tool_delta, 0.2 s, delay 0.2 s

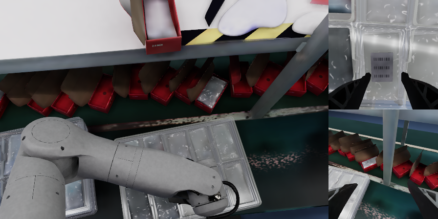R 418 524 180, -39 59 71, 89 3 46, 82. L 82 803 73, 0 100 3, 96 -1 27, 51. Camera 877, 0 92 40, 100 0 0

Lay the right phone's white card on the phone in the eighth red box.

L504499508500501502499
